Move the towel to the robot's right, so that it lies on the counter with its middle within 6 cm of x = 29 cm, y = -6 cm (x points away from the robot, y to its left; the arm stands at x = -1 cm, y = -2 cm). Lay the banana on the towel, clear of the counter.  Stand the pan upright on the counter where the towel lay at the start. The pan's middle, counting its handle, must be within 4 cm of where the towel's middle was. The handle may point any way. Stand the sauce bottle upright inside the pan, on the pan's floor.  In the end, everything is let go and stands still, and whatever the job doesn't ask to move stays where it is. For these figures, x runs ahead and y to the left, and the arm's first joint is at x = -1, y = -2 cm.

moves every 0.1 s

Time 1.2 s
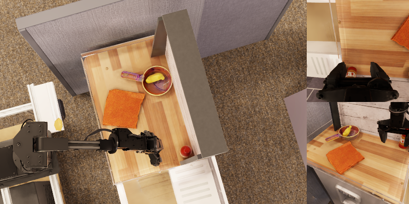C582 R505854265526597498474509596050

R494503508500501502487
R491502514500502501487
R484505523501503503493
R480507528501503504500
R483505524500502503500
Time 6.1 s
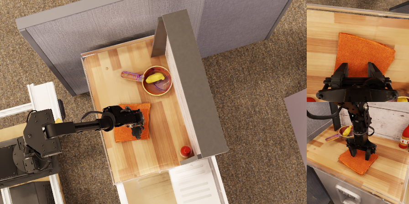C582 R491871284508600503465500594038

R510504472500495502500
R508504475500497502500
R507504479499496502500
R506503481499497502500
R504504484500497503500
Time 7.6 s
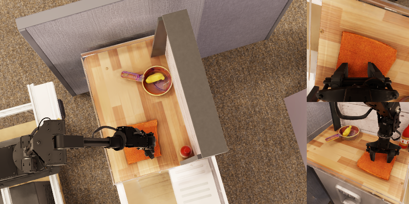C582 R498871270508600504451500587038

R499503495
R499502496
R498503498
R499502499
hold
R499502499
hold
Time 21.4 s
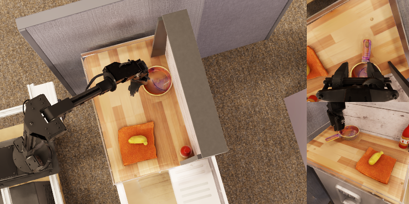C582 R492855314503600499521500598036

R497511512500501500500
R498511512
R498510512500500501500
R499507510
R499506507500500500500
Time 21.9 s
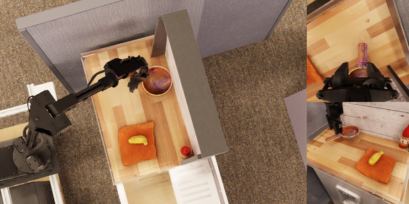C582 R492859317502600498523501597036

R499507506
R498507505
R497508505
R498505504
R498503504
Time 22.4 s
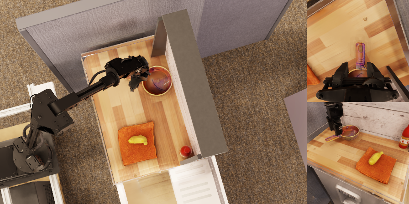C582 R492861318503600499523500597036

R498501503
R498500504
R498501504
R498500504
R499501502
hold
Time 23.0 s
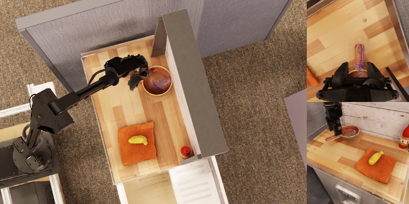C582 R492862319503600499523501597036

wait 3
R499505502500501499500
R498510504
R497510504
R497510502
R498506500
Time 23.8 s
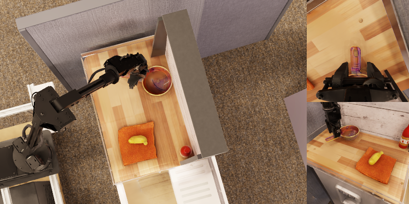C582 R492865321504600500524500597036

R498505499
R499507499
R499508499
R499508499
R498506499
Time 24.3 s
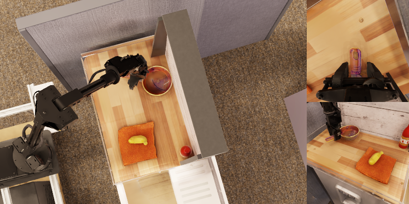C582 R492868321504600500524500597036

R499503499
hold
hold
hold
R499500500500500500464
R499500500500500500464
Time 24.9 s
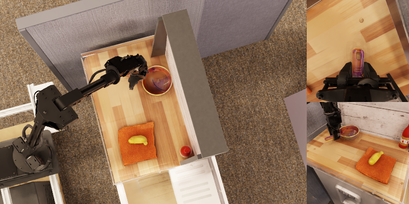C582 R492869320504600499525500597022

R499501500500500500478
R500500499500499500480
R500500499500500500480
R499500500500500500480
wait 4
R498490497
R497478495
R488481486
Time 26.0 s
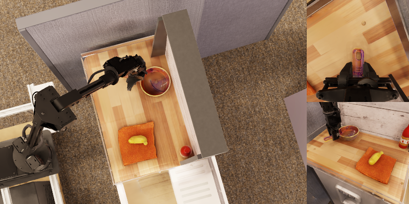C582 R489867319502600498525502597021

R481485478
R480489475
R481493476
R483497476
R486498478
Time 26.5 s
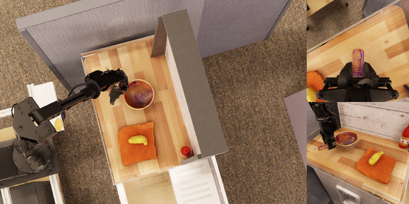C582 R477865308501600498523502597021

R494497486
R496500489
R496503490
R496504490
R498503492
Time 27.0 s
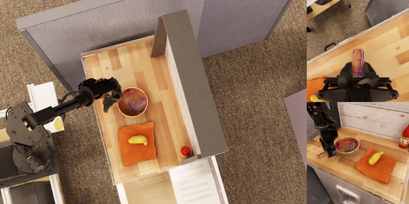C582 R473867303501600498524502597021

R499502493
R501502495
R503504497
R504505498
R502505498
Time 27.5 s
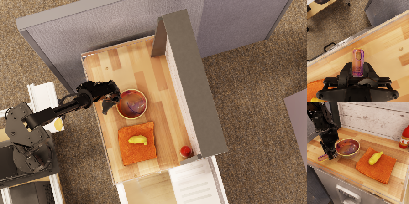C582 R473868303503600499524500597021

R503502497
R502501497
R502501498
R503500498
R503500498
R502501497
R502500498
R502500499
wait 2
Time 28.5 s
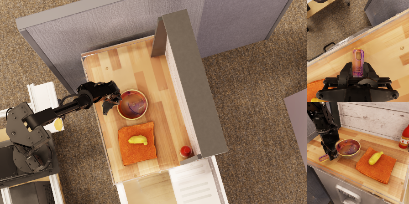C582 R473869302504600499524500597021

hold
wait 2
R500500500500500500514
R500500500500499500509
R500500500500500500506
hold
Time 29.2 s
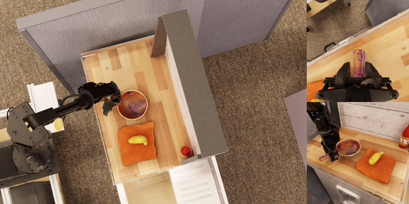C582 R473869302503600499524500597029

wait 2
R500489500
R500479500
R505475497498501493500
R512474495496502485500
R515479492495502483500
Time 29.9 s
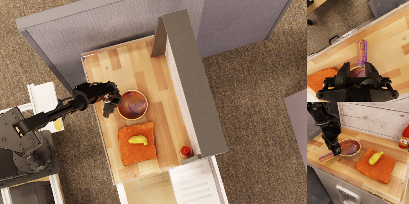C582 R476861298514599492527504596029

R517483490494502483500
R518488490494502483500
R519490490495501483500
R518492489495501483500
R518492488494502483500
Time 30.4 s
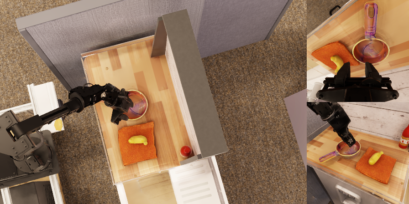C582 R487855291544587479532506594029

R519493487494502484500
R519494487494502484500
R519496486494502484500
R520497485494503484500
R520499484494504485500
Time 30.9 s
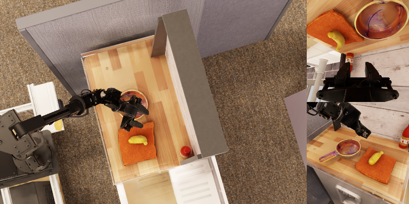C582 R497850286568567470537504593029

R519500483493504485500
R519499482493504485500
R519500481492504485500
R519500481492504485500
R519501481492504485500
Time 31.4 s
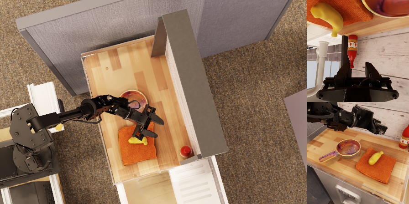C582 R508849278584537460542503591029

R520500482493504484500
R519501483494504485500
R511502488496503492500
R510500490496503493500
R512498491496503490500
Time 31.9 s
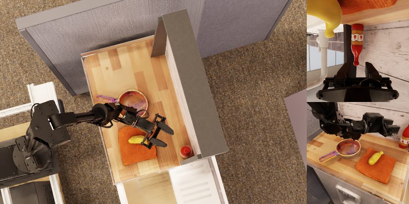C582 R515849272587515453547503588029

R512499491497502491500
R509501492498502493500
R505499494499502495500
R504499496499501496500
R506498496498501495500
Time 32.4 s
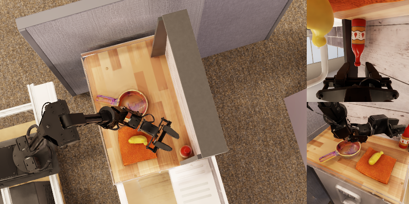C582 R518849269587505452548502587029

R507498495498502494500
R507499494498502494500
R505500494499501495500
R503499496500501497500
R501499498
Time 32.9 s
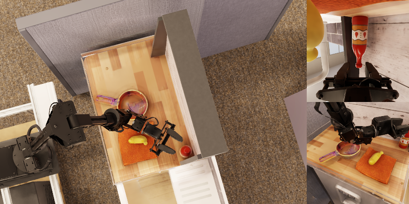C582 R520849267587499450550501587029

R501498500
hold
hold
hold
hold
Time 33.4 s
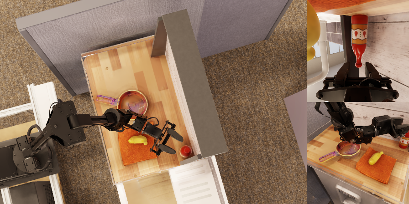C582 R520849267587498450550500587029

R506499498
R510499495
R509500495
R508502495
R508502497
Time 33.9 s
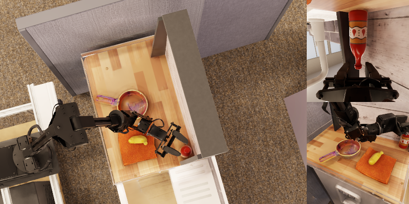C582 R524848266586496449551498586029

R507502496
R505500497
R505501497
R507501498
R506501497
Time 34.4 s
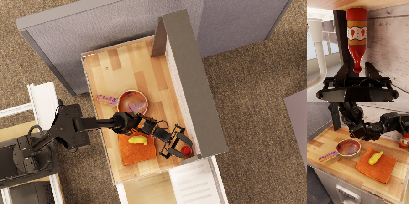C582 R527848264586496449551498586029

R504502498
R501502498
hold
hold
hold
hold
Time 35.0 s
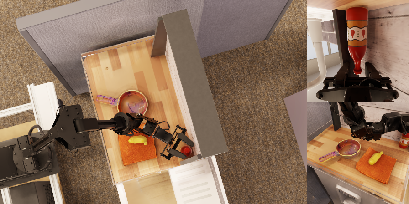C582 R528848264586496449551498586029

hold
hold
hold
R500500500499500500471
R501500501499500500471
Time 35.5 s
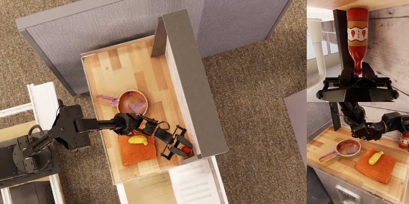C582 R528848264586497450550499586016

R500500500500500500485
R500500500500500500485
R500501500500500500485
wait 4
R499489502
R498478502
R485471515
R472466526
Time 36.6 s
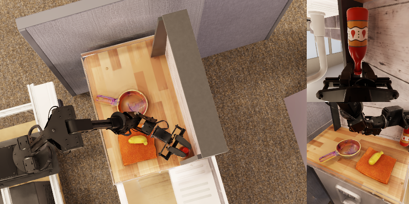C582 R525842265585498447553501585016

R469478534
R471487536501497497490
R473494531
R472496530
R471496531
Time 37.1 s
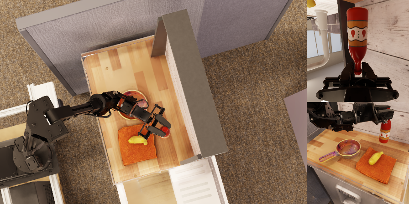C582 R513838277585497448552500585016

R471496531
R471496531
R472497529
R474497526
R483496518
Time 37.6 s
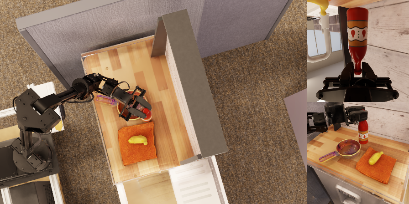C582 R499838291586497449551500586016

R486496515
R485497512
R486497514
R488497513
R490497509
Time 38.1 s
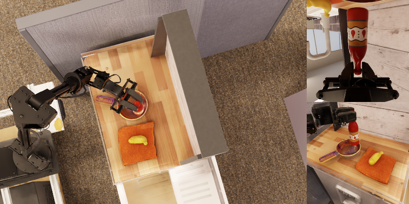C582 R494838295586497449551501586016

R493498506
R494499506
R493500506
R492500507
R492501507
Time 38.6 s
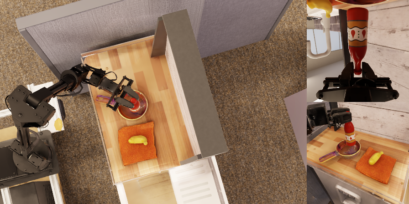C582 R491838297586496449551501586016

R494500506
R496499504
R498499502
R498499502
R498499502
R498498502
R498499502
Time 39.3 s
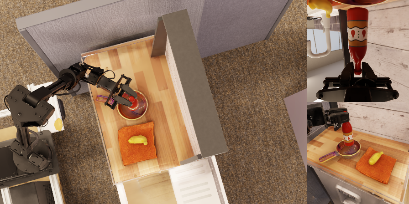C582 R490838298586496449551501586016

hold
hold
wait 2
R500508500
R500514500
R500514500
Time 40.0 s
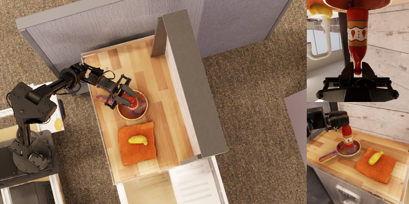C582 R490840298586496449551500586016

R500512500
R500511500
R500510500
R500508500
R500507500
